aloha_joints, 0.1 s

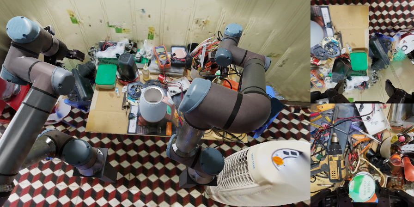R joints 68 -86 105 -113 -97 66, 515 -406 213, 0 -14 -99, 100 3 -1, 54. L joints 71 -127 112 -102 -83 -15, 370 355 432, 47 -2 -88, 3 100 -1, 87. Camera -194 -46 1069, 49 2 -87, 6 -100 2
[1.243, -2.209, 1.953, -1.775, -1.441, -0.261, 0.99, 1.186, -1.493, 1.841, -1.970, -1.691, 1.159, 0.62]

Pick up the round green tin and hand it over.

[1.243, -2.209, 1.953, -1.775, -1.441, -0.261, 0.99, 1.228, -1.609, 1.767, -1.775, -1.693, 1.202, 0.16]
